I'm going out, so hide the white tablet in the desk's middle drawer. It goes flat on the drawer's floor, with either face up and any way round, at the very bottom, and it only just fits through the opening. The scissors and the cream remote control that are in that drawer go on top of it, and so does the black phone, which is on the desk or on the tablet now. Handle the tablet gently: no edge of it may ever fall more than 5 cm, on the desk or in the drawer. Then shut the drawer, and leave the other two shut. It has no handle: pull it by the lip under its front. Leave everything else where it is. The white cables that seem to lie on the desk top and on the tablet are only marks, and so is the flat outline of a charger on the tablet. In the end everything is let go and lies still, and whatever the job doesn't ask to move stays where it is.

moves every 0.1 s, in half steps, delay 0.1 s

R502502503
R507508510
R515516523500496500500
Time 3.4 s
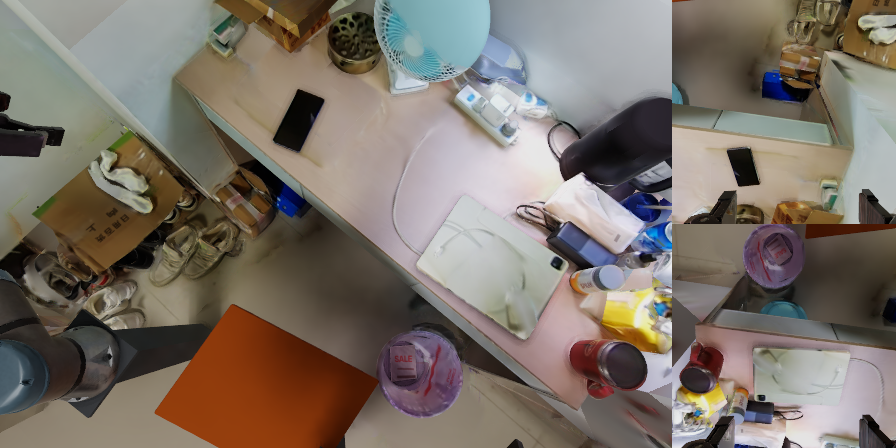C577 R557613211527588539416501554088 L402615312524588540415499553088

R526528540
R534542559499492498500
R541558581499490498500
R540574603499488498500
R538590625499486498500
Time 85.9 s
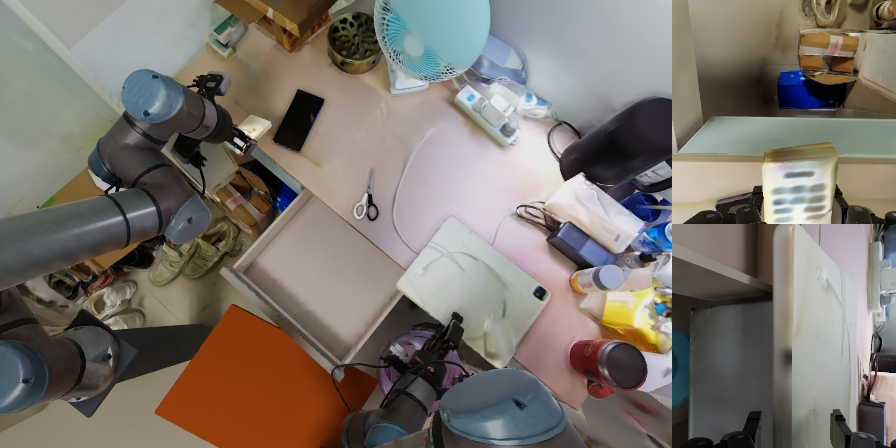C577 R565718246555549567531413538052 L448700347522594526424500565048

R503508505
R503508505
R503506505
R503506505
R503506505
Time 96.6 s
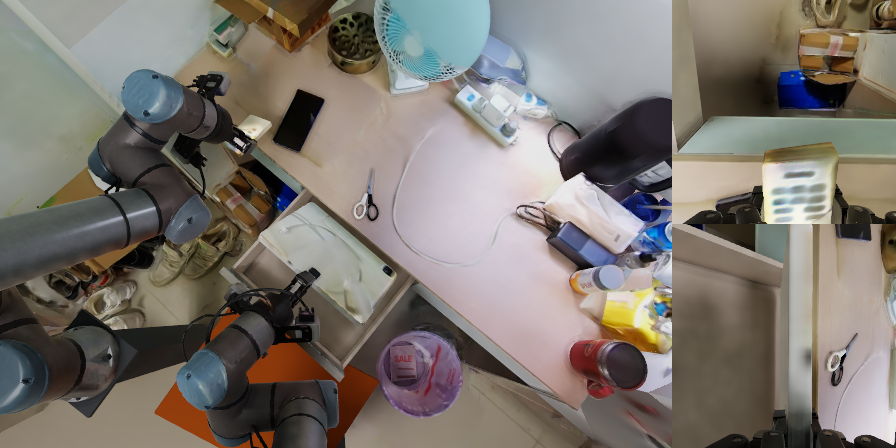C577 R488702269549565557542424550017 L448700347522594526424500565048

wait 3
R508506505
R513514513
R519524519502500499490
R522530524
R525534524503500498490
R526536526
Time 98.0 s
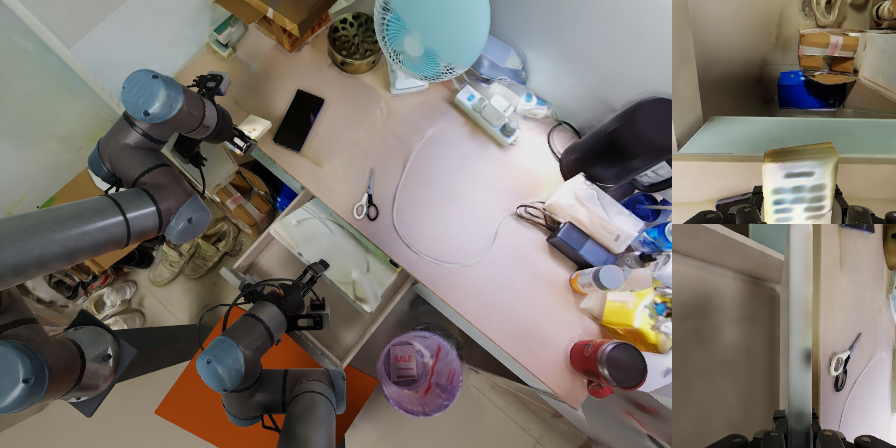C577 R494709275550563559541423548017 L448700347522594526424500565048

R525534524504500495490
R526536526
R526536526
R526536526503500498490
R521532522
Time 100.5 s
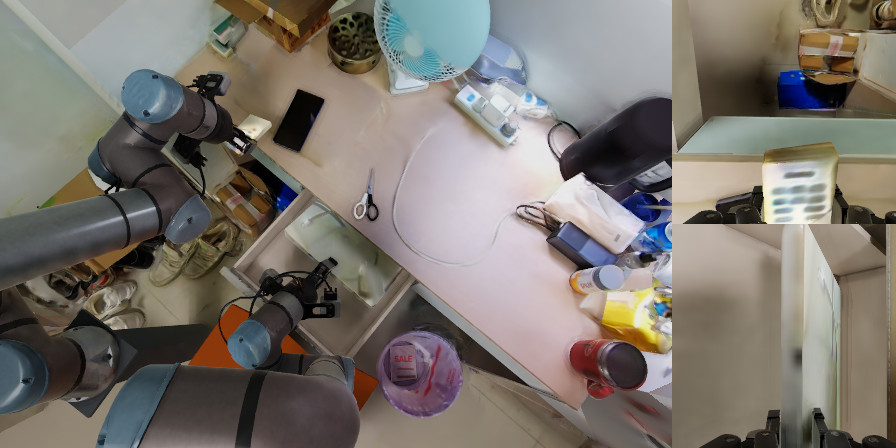C577 R497735278547568555545427552026 L448700347522594526424500565048

R490536485492498505490
R491534487492498505490
R492532488493500504490
R494528487493500504490
R495526489493500504490
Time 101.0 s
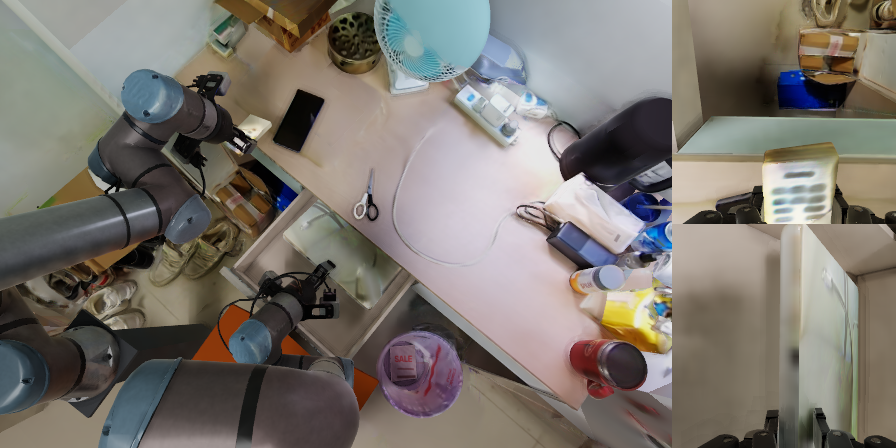C577 R496738277546571554546430554027 L448700347522594526424500565048

R496524491495500503490
R496522491495500503490
R496522491
R497520492
R497520492495500503490
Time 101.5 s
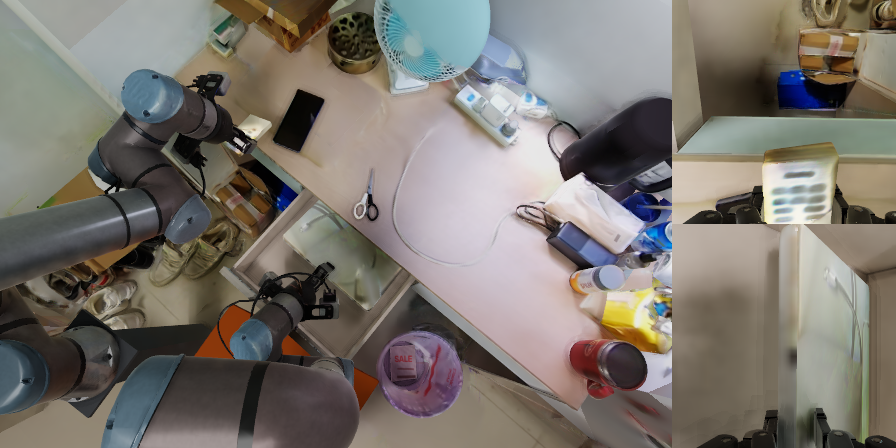C577 R495741276545573552547431555028 L448700347522594526424500565048

R497518492
R498516494
R498516494
R498516494
R498516494
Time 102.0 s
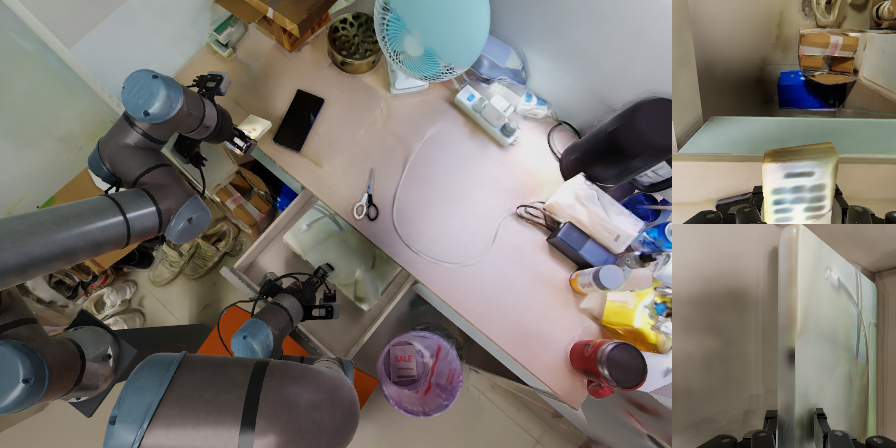C577 R495742275544574552548432556029 L448700347522594526424500565048

R498514494497500502490
R498514494
R498514494
R497516492
R497516492497500502490
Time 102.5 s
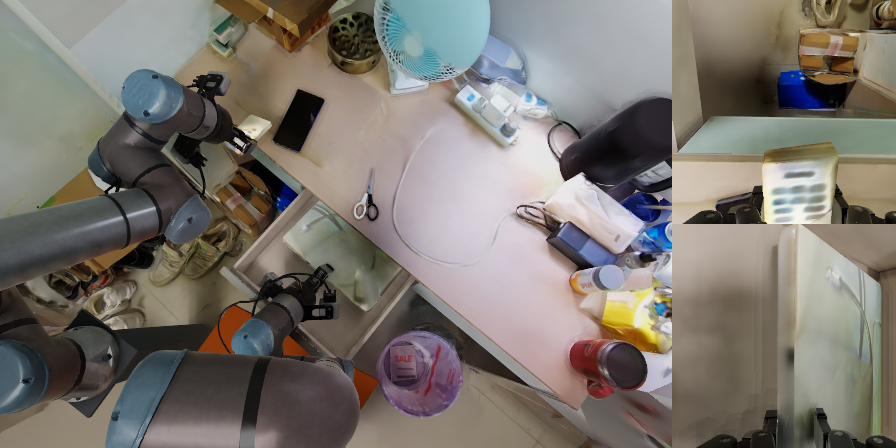C577 R494744275543574551548433556029 L448700347522594526424500565048

R498514494
R497510495
R498510497
R500508496
R500508496
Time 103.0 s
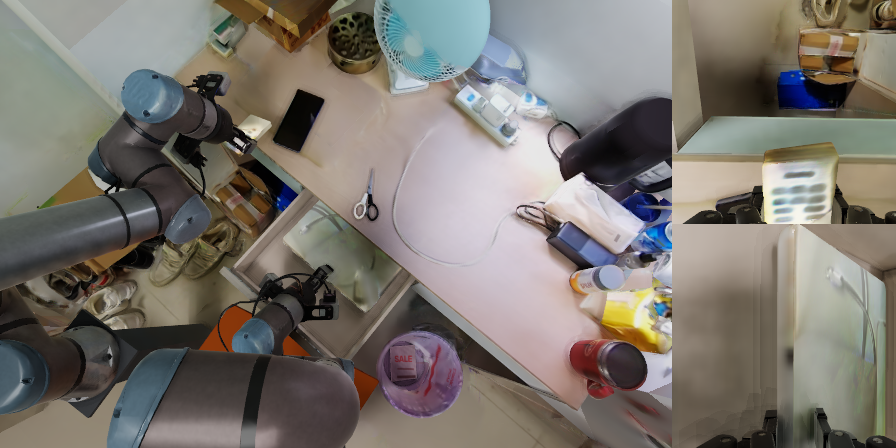C577 R494745275543575550549434557029 L448700347522594526424500565048

R501506497
hold
hold
hold
hold
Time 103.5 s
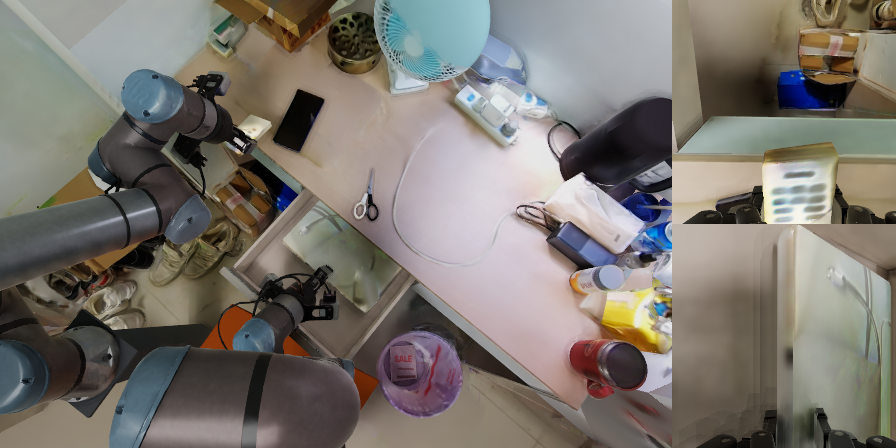C577 R494746274543575550549434557029 L448700347522594526424500565048

R496502493495500503517
R490506488489500509517
R482508480484500515517
R479506478479500519517
R478504476479500519513
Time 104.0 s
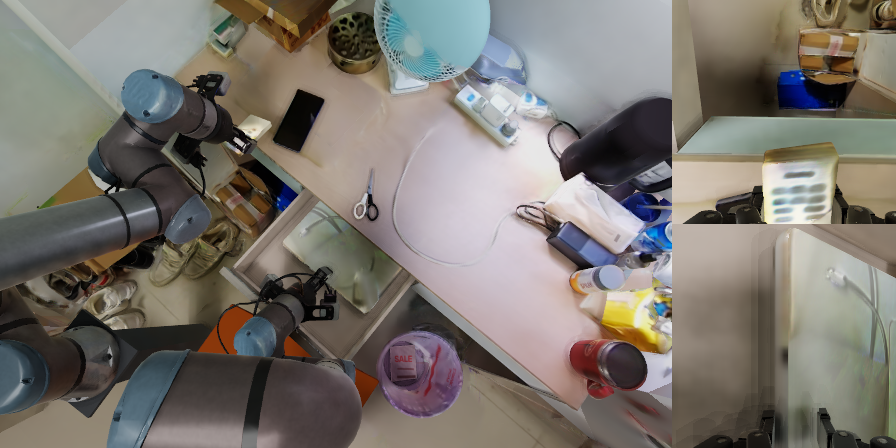C577 R493747272540579546551439561046 L448700347522594526424500565048

R481502481482500516500
R485496484485500514500
R488490489489500512500
R491478494489500509500
R493466497491500508500
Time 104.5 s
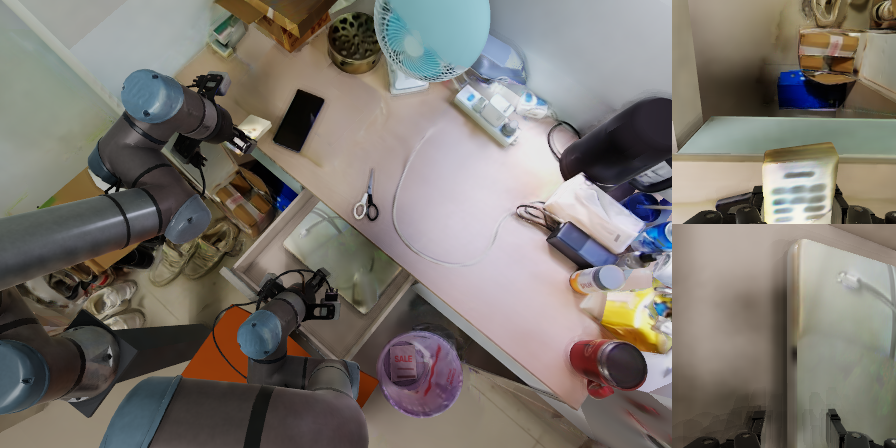C577 R491747270534586539556449565046 L448700347522594526424500565048

R496458498493500507500
R497452499493500507500
R497456499494500506500
R498466501
R498478501
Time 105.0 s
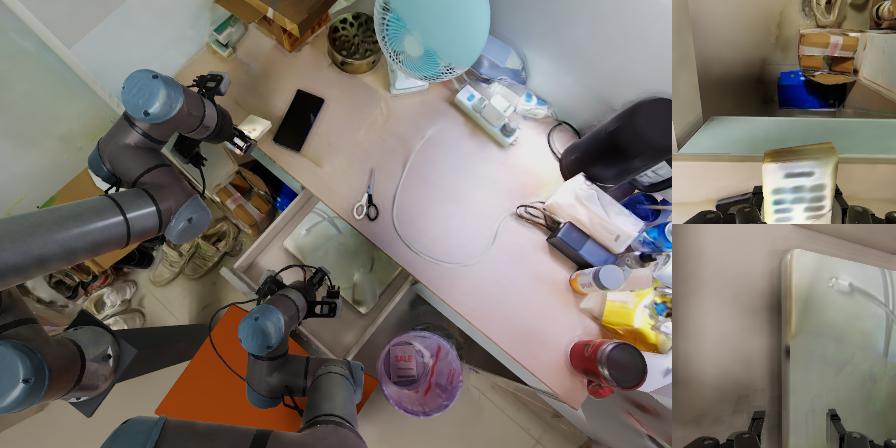C577 R490742269530589535557454568046 L448700347522594526424500565048

R498486501
R499492503
R499494503
R499496503
R499496503
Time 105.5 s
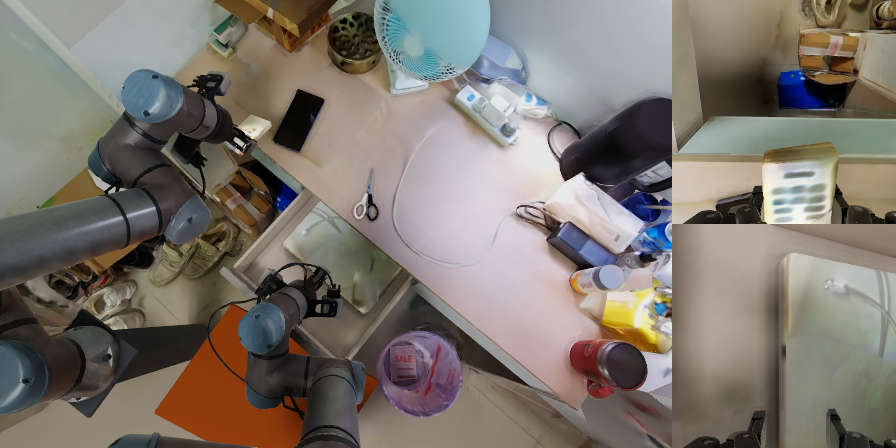C577 R490740269529589534558455568046 L448700347522594526424500565048

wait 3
R500494504499498498500
R499476513495488496500
R499450524490476495500
R498418534481464493500
R497386540476452492500
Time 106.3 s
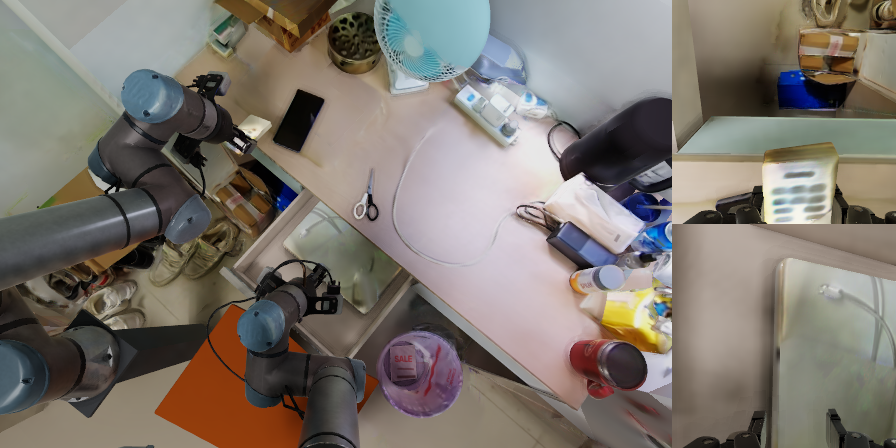C577 R490737271529589534554455571046 L448700347522594526424500565048

R498360537472444490500
R498344530470438491500
R496340519472440490500
R495354508476446492500
R496384500481458493500
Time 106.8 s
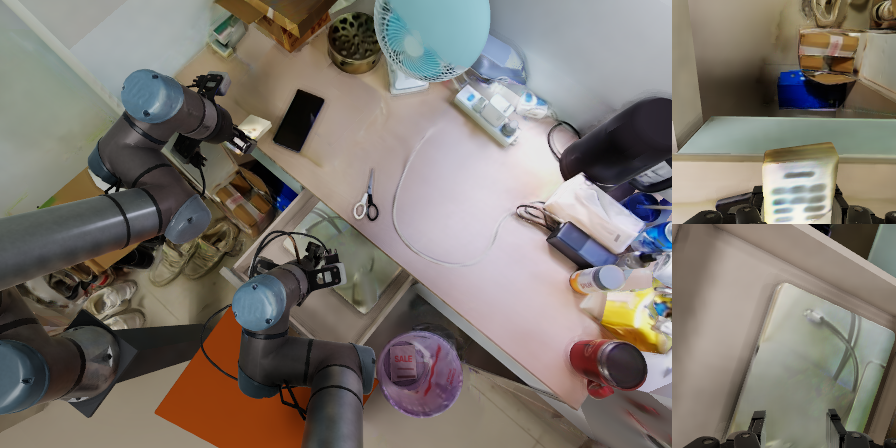C577 R489715276524593528527466590046 L448700347522594526424500565048

R496422498488472496500
R498454497492484498500
R499476498496492500500
R500488500
R502496499
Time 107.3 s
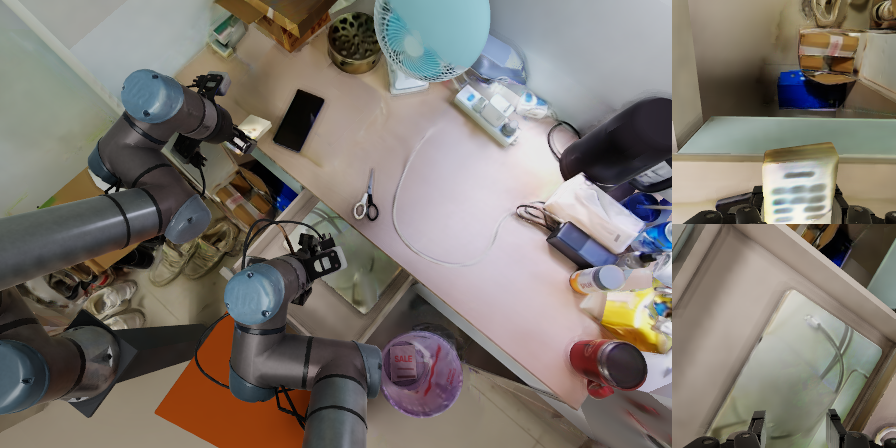C577 R489705276522594526515470594046 L448700347522594526424500565048

R502498499
hold
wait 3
R501502502499498498500
R502502506499494498500
R506504513495488496500
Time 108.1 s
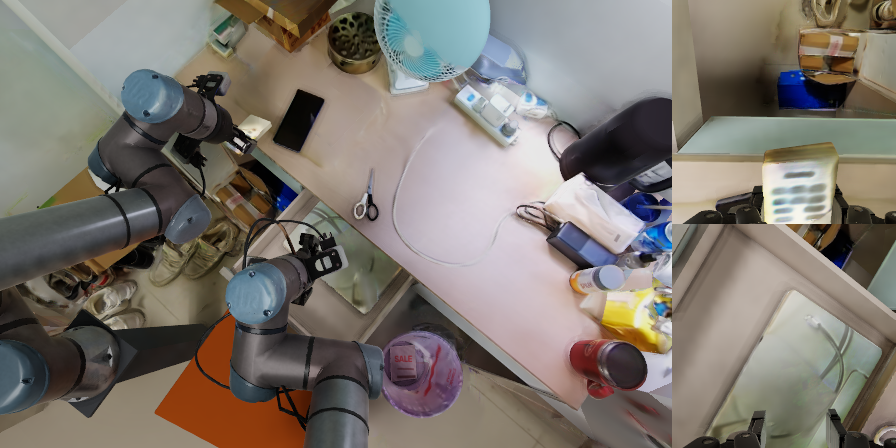C577 R489705276522594526515471594046 L448700347522594526424500565048

R510506520492480495500
R516508528488472496500
R520508535484464494500
R524510541481456496500
R529510548480448494500
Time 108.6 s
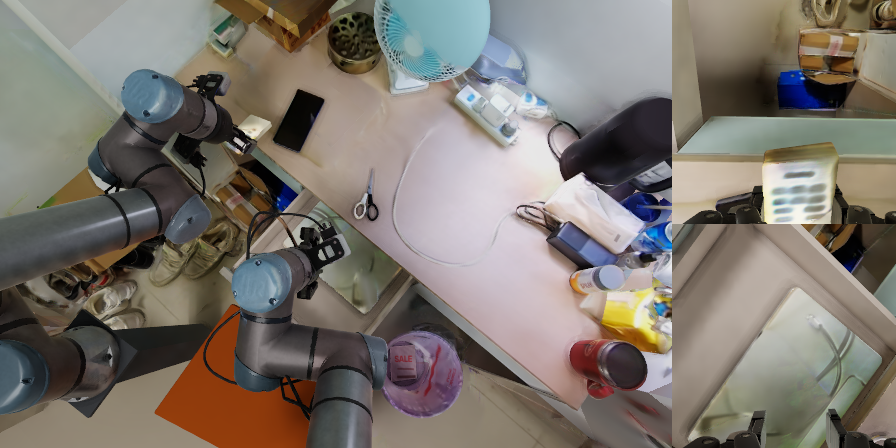C577 R491705279521595524504475597046 L448700347522594526424500565048

R535512554477442494500
R537514557475436495500
R541514559473430496500
R545516562473426496500
R547516562473422499500
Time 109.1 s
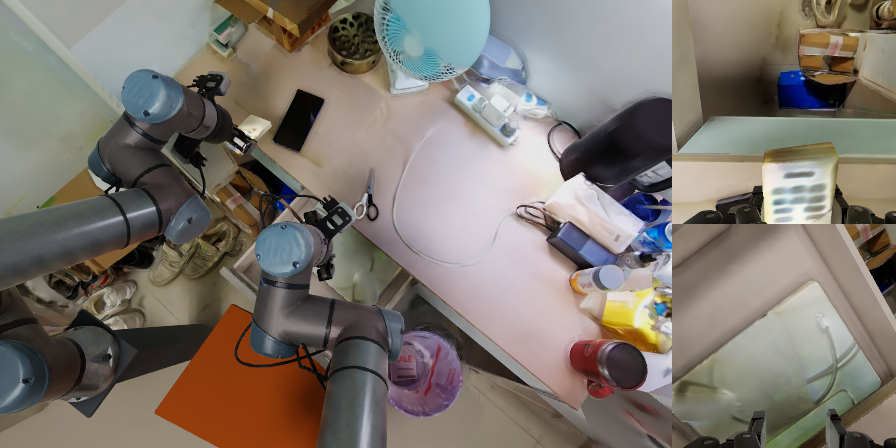C577 R496707287518597518473487595046 L448700347522594526424500565048

R550516563474420500500
R552516562475420502500
R553516559475420502500
R553516556476420504500
R554516553479422504500
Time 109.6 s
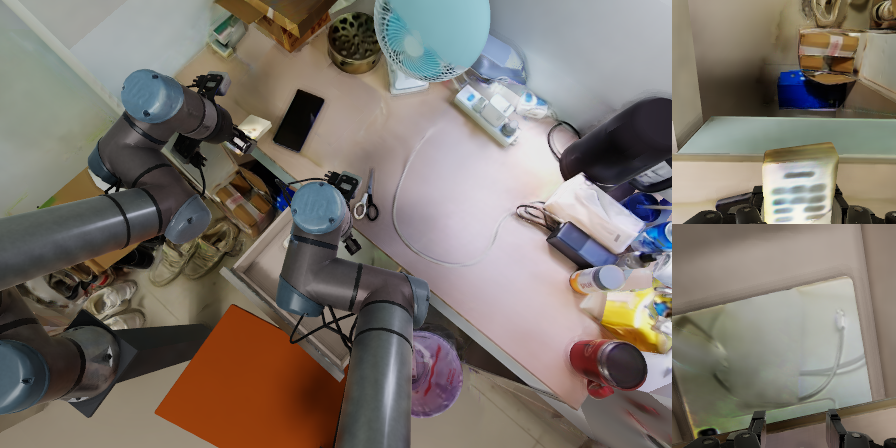C577 R504709297511599510434500575046 L448700347522594526424500565048

R553516549481424508500
R551516546484426508500
R549514542484432508500
R546514537487436509500
R541512533488442508500
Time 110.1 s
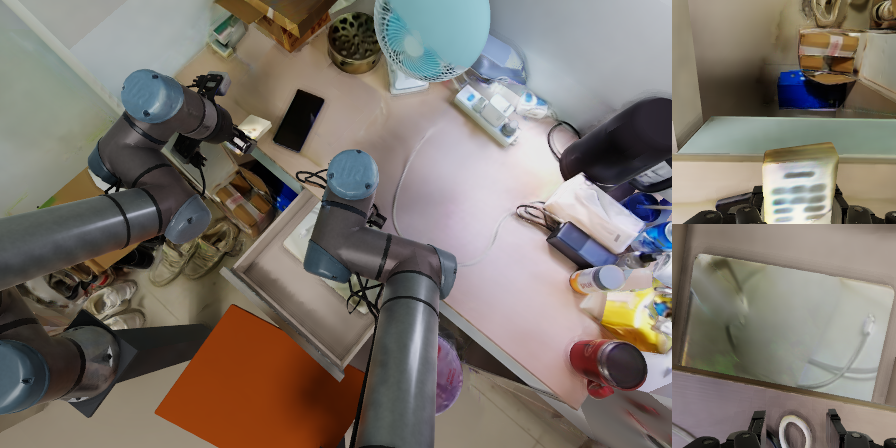C577 R511711304505600505412503547046 L448700347522594526424500565048

R537512528491450508500
R531510523493458507500
R525508517494466506500
R518506512496476505500
R510506508498484504500
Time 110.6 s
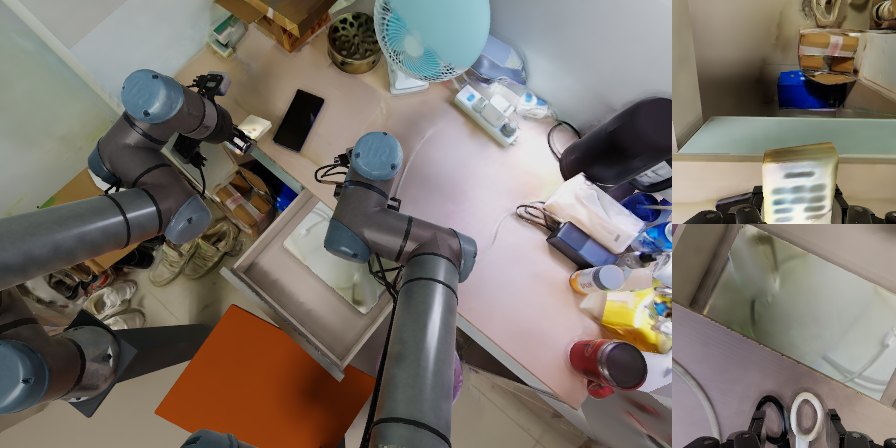C577 R517712308501600501402501522046 L448700347522594526424500565048

R505504504498490501500
R504504502
hold
hold
hold
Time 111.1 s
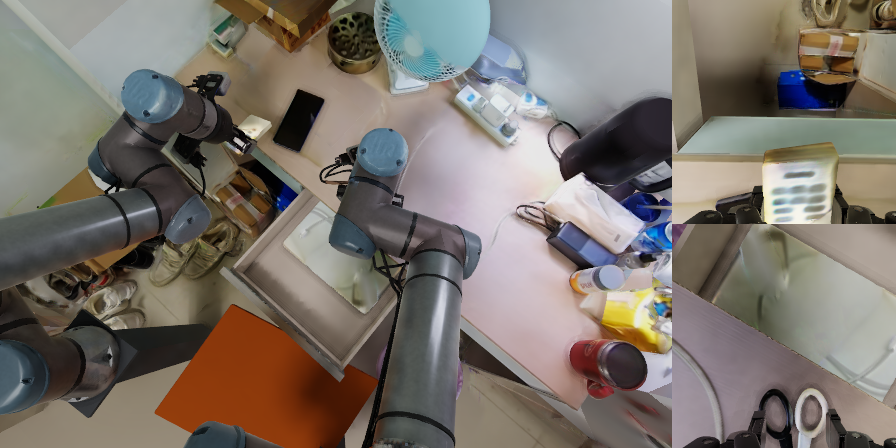C577 R517713309500600500402500518046 L448700347522594526424500565048

hold
R500508500500500500532
R500512500500500500532
R500516500500500500532
R500518500500500500532
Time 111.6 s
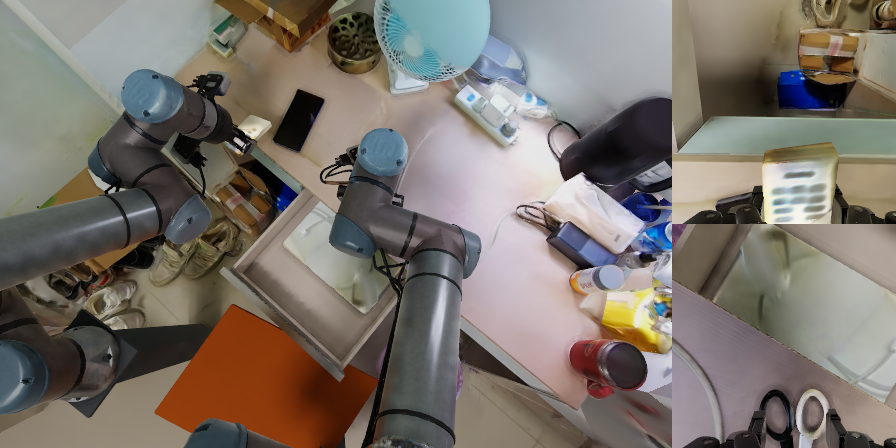C577 R518713309500600500402500518054 L448700347522594526424500565048

R499520498500500500516
R499520498
R499518498
R499518498500498500500
R499516498
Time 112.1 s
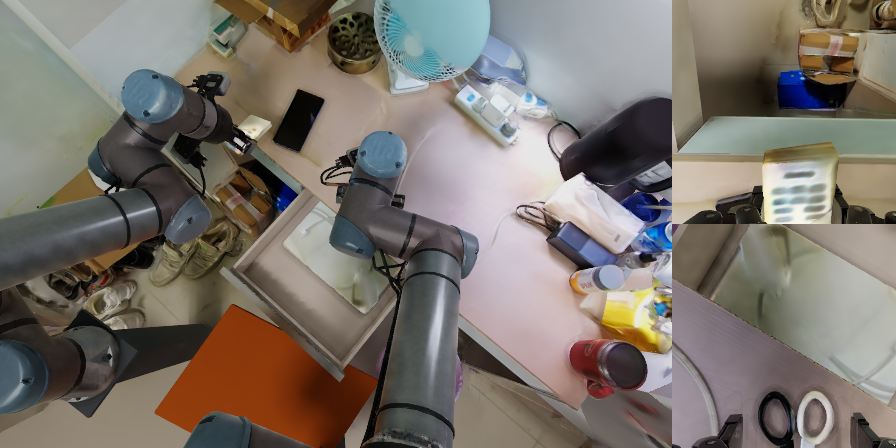C577 R518716309500600500402500517078 L448700347522594526424500565048

R499514498
R499512498
R499512498
R499510498
R499510498
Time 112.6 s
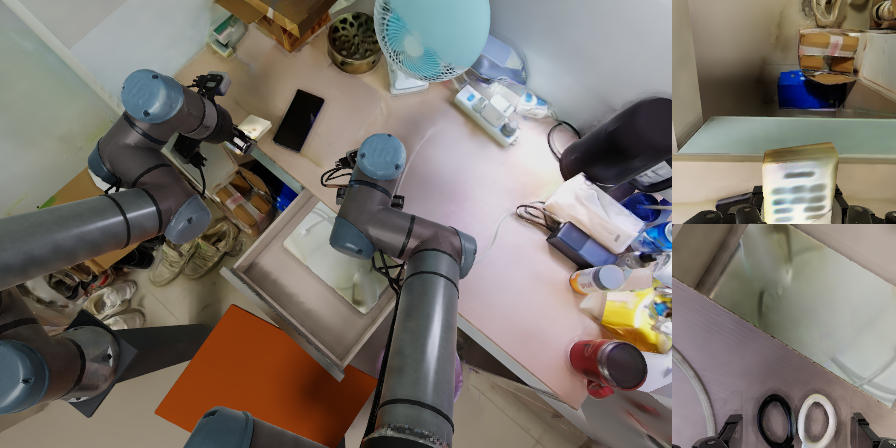C577 R518718309500600500401500517078 L448700347522594526424500565048

R499510498
R499510498
R500510500
R500510500
R500510500500498500500
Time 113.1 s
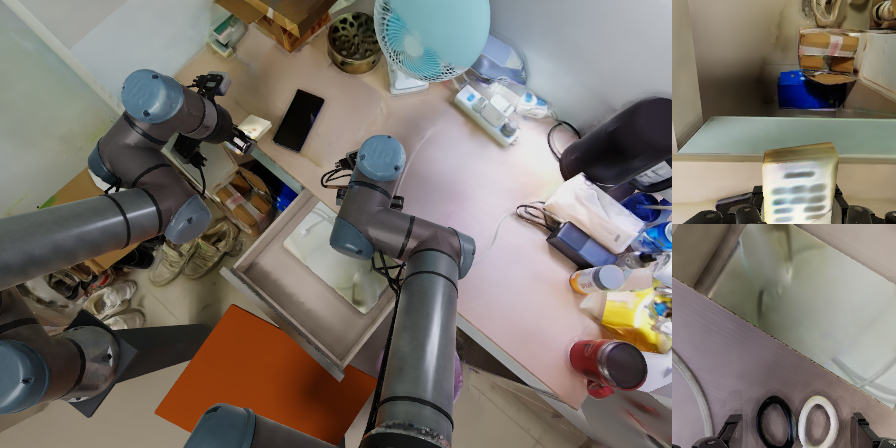C577 R518719309500600500401500517078 L448700347522594526424500565048

R499510498
R499508498
R499508498
R499506498
R499504498
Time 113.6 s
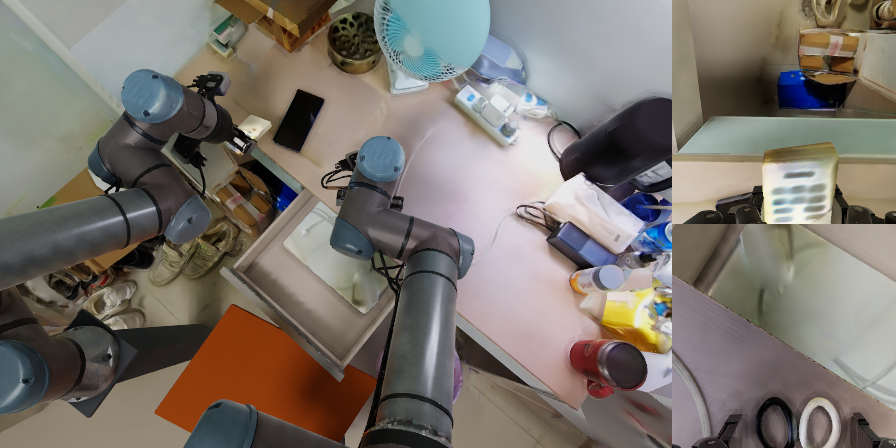C577 R518721309500600500401500516078 L448700347522594526424500565048

hold
hold
hold
R499502498501500502460
R500502500501500502460
R500500500501500502460
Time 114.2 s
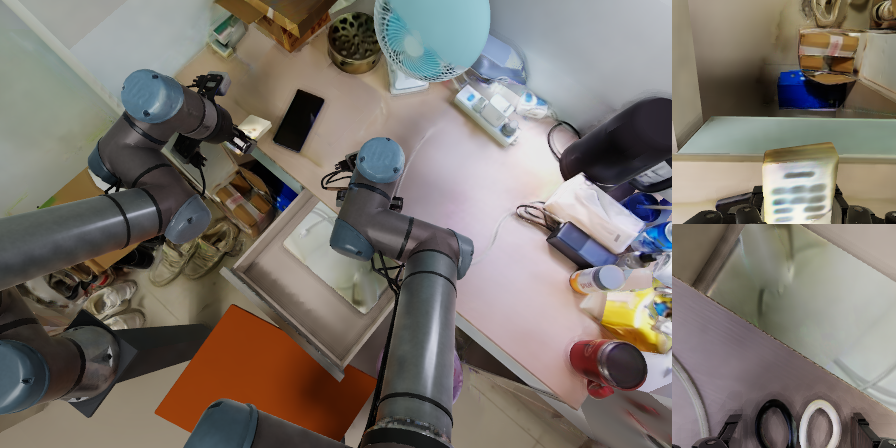C577 R518721309500600500401500516078 L448700347522594526424500565048

hold
R500500500500500500460
R499494498498500501460
R499494498498500501460
R499496498498500501460
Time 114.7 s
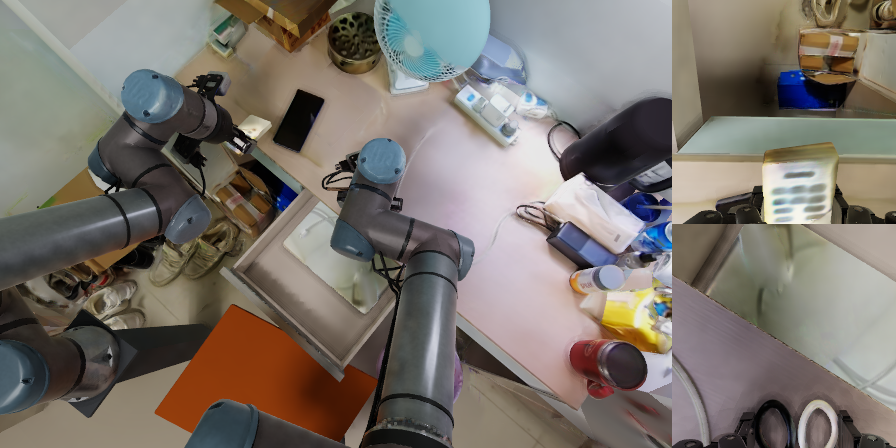C577 R518721309500600500401500516061 L448700347522594526424500565048

R500496500
R500496500
R501496502
R501496502
R499496503
R499496503
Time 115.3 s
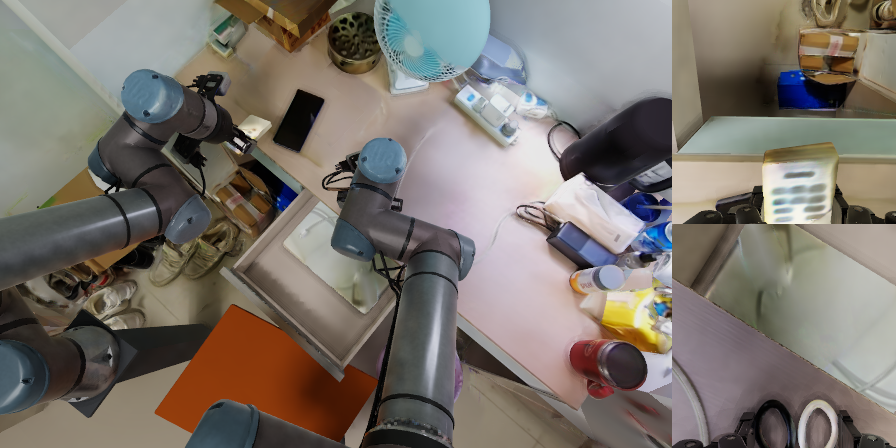C577 R518721308499600500401499516061 L448700347522594526424500565048

R499496503
hold
hold
R500482500
R500452500
R500438500
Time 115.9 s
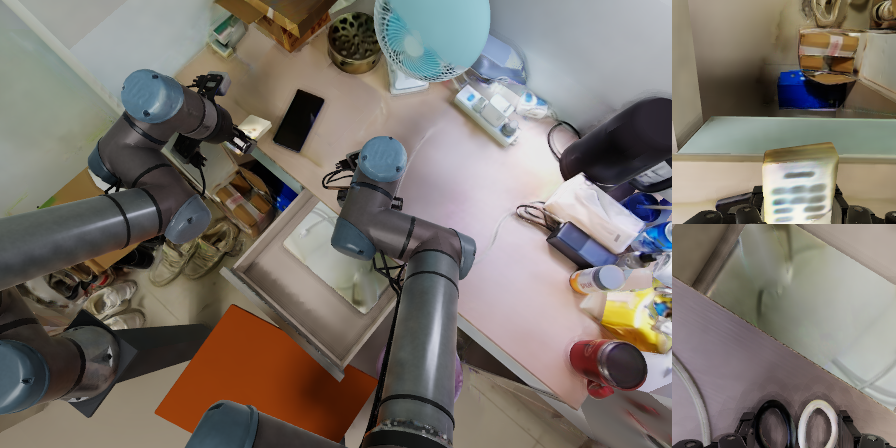C577 R518720309499600500401499516061 L448700347522594526424500565048

R500444500
R500460500
R502478499
R502490499
hold
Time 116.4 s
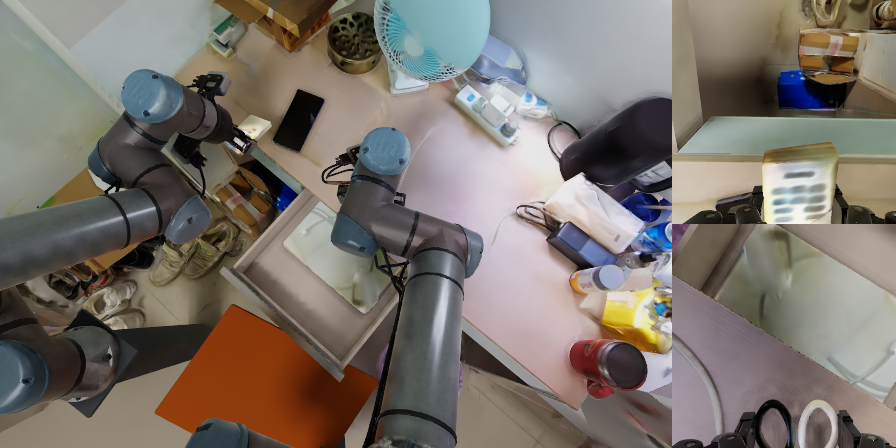C577 R518712309499600500401499516061 L448700347522594526424500565048

hold
hold
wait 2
R532502487500508500490
R608500446500526500490
R705498386500550500490
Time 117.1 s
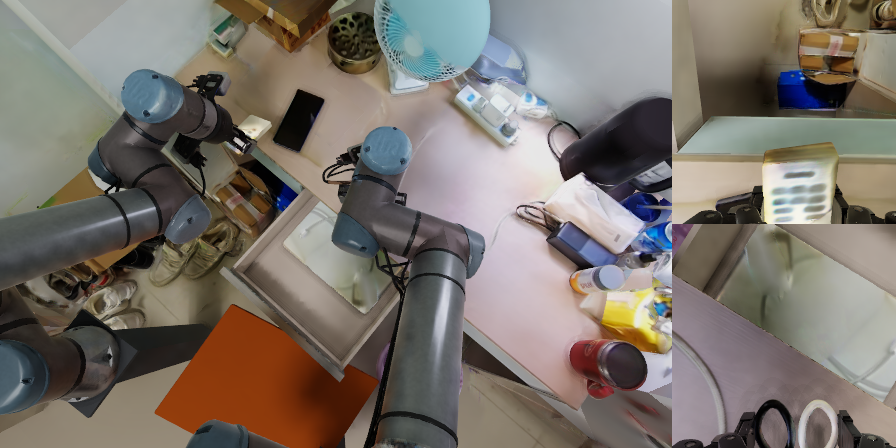C577 R519712308499600500401499516061 L448700347522594526424500565048

R689498391500546500490
R747496337500564500490
R687498369500548500490
R715498325500560500490
R658498362500546500490
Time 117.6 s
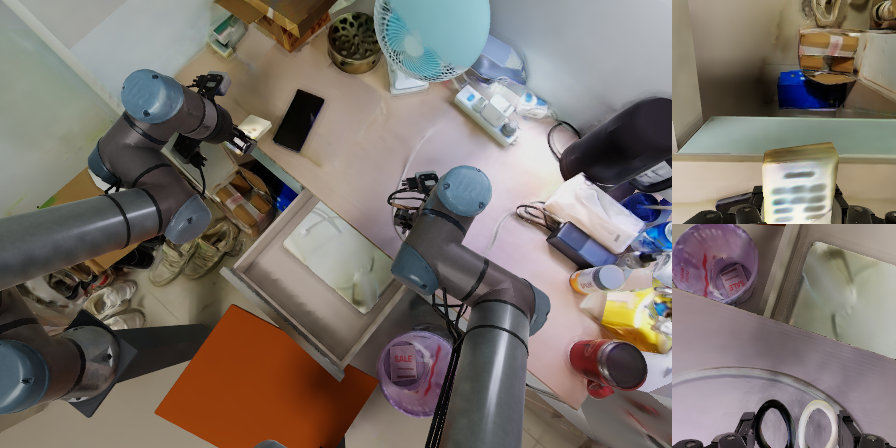C577 R552712289499600500410499543061 L448700347522594526424500565048

R666498337500552500490
R637500354500546500490
R599500388500534500490
R563502424500524500490
R532502458500514500490
